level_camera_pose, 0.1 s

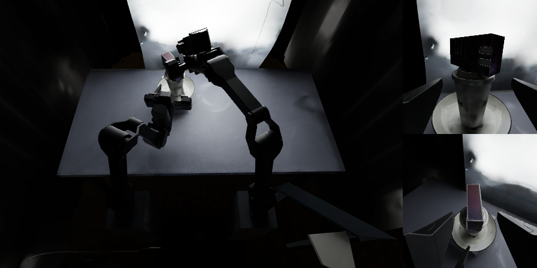R -58 599 651, -48 53 70, 83 2 56, 54. L -112 734 635, 9 -9 99, 100 -2 -10, 86. Camera 906, 2 87 49, 100 -2 0
R485650413452553570583502556054 L472683409509491599600498490086

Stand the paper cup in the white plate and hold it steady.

done
